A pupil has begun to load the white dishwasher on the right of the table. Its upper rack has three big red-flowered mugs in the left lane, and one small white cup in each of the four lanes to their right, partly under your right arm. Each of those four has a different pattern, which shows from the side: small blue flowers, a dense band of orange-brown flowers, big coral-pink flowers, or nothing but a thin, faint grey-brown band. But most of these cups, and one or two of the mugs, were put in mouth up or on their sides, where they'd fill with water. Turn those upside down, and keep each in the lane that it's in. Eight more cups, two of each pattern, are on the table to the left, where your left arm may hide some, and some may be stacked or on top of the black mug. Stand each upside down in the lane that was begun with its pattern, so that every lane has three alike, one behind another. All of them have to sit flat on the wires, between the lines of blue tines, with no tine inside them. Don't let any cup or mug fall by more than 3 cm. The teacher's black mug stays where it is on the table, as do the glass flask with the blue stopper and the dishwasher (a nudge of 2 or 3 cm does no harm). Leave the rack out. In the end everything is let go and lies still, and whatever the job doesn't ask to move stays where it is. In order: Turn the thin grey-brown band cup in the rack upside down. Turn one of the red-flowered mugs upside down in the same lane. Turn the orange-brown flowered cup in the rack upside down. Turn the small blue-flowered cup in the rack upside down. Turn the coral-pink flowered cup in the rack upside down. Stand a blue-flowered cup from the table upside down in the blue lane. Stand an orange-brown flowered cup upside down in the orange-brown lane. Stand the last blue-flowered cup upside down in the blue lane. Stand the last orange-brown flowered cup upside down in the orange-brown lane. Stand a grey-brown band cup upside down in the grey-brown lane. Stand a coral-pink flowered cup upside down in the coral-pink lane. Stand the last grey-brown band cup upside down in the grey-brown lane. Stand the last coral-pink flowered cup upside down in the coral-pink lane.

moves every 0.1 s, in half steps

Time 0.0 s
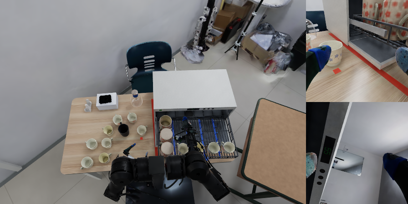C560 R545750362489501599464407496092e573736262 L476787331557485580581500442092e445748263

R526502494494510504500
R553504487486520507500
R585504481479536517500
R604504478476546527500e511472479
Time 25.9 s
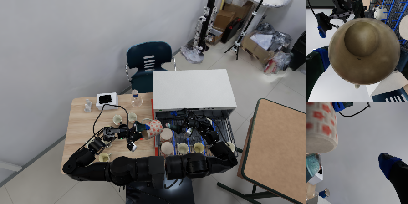C560 R513715346403476501523408533079e584729295 L490725333595528514472596499081e408705284

R466464460537440478500 L487454479563544488490
R478478463529444480500 L489454481559542486490
R486488465521448479500 L491456481553540483490
R492498469511462483500 L493460482543534483490
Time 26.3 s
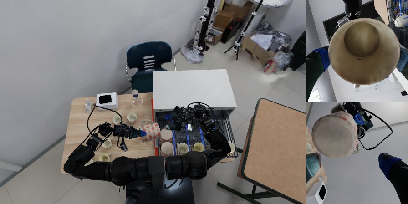C560 R509712338408494462498402519079e580727309 L487719327598519491486590541081e408706286

R494502472507472488500 L493466478535530484490
R497504482502486494500e505476514 L499476488521516489490
R500498496 L502480502508502493490
L504484506502498492490
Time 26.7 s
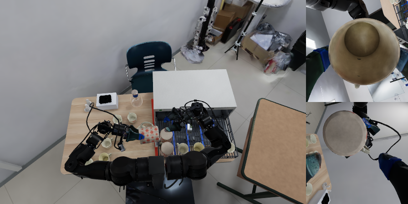C560 R508713335412499453492402518079e580724312 L486717324597517483494586551081e409707287

L504484506502498492490
L504484506502498492490
L504484506502498494490
L502488504
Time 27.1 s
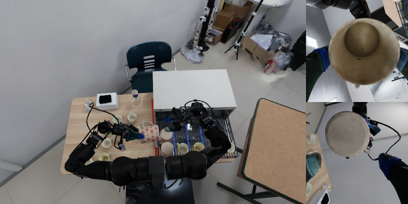C560 R508713335412499453492402517079e580724312 L486716325597516483495585552081e409707287

L502494502
L502496502
hold
hold
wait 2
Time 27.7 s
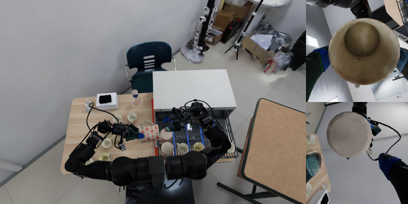C560 R508713335412499453492402517079e580724312 L486715325598515484496585552081e409707288

R494508496494498502512
R489514491488498503512
R486510493490500503507
R488504495
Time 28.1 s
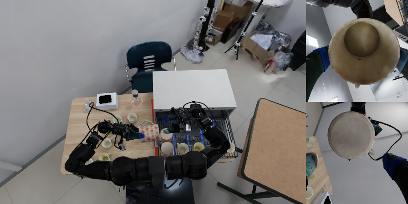C560 R507714334412496453493403522091e580725312 L486715325598515484496585552081e409707288

R492500496e506490500
R496502496e506490500
R500502500
hold
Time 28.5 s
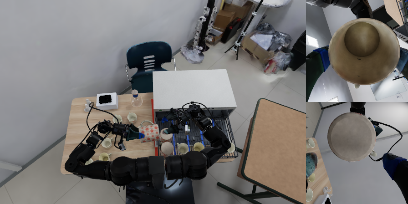C560 R506715334412495453494403523091e580724312 L486715325598515484496585552081e409707288

hold
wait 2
R498498498
R496498498
R492498494
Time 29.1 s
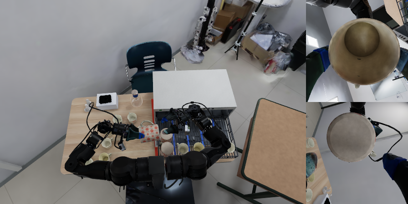C560 R505714333412495453494403522091e580724312 L486715325598515484496585552081e409707288

R489498491
R483498487
R479498485e502492504
R458496469498494502500e496498508
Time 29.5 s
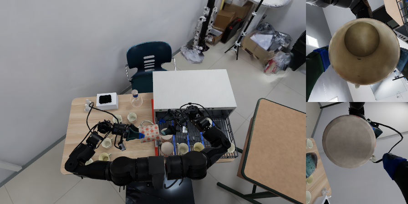C560 R501714331412495454494403523091e580724313 L486715325598515484496585552081e409707288

R441496454500492502500
R452494469500496502500
R473500490500502498500
R490504503
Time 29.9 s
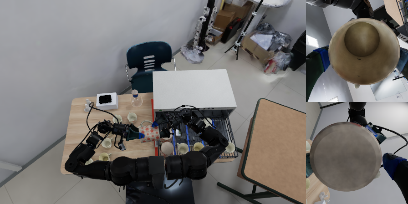C560 R493713327412495453494403522091e578725314 L486715325598515484496585552081e409707288

R496502498
hold
hold
hold
R498502498498500500460
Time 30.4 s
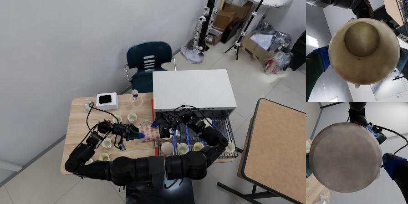C560 R493713327412495453493403522086e578725314 L486715325598515484496585552081e409707288

R498502500498500500460
R500498500500500502460
R500498500500500502460
R500498500500500502460
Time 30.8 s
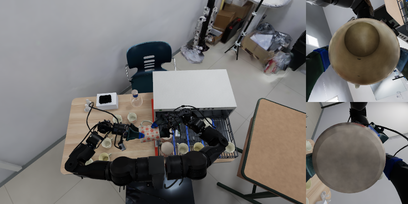C560 R493714327412496453493403522081e578725314 L486715325598515484496585552081e409707288

hold
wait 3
L498502500500500500514
L498502500500500500511
L467500510500496500510
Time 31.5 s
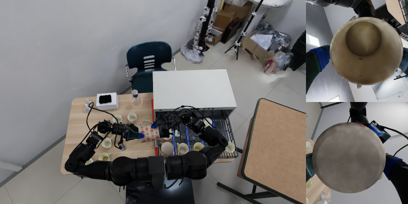C560 R493714327412495454493403522081e578725314 L485714326598513484497585553090e409707287

L438500522498492504500
R510518505491508489490 L437500518498494504500
R519540511483514479490 L454498505500500502500
R525560512470526470490 L476500496
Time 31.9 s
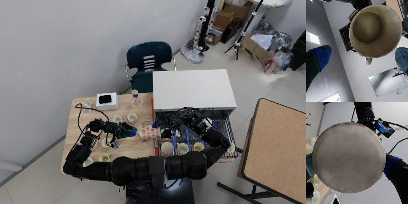C560 R495719329408500461487406532081e581724311 L476713328598513485497585553091e408705285

R527564510460532467490 L490502495498502502500
R527562512454538467490 L496504496
R525554520452544469490 L496504498
R522546525450548471490 L498504498
